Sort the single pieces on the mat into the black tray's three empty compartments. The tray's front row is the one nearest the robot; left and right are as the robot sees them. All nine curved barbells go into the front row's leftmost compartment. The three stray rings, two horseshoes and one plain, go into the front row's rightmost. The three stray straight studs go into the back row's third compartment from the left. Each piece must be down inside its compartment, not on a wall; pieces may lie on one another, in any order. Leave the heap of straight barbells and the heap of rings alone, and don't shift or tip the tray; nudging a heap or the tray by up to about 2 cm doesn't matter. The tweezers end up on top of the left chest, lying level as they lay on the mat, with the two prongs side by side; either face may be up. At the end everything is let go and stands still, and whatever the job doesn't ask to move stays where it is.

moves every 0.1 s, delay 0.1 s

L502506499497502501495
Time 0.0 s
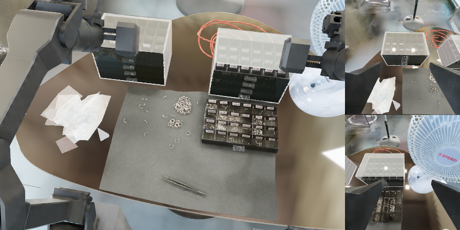C556 R576608361513564576599500483085 L462609379512567574599500484087

L504513497495504502495
L508526494489510503495
L512536491485514503495
L515547489480519506495
L517553487478521508495
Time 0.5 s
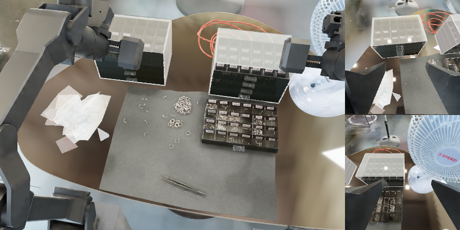C556 R576608361513564576599500483085 L465618377518576562596500472072

L519557485477523510495
L518558485477524512495
L517558486478523514495
L516555487480522516495
L514548489484519515495
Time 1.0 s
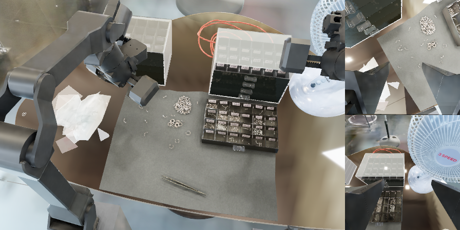C556 R576608361513564576599500483085 L474649368515597516575499434061

L512542490487518514495
L508529493492513510495
L506519496495508507495
L502508499497503503495
L500502500499501501495
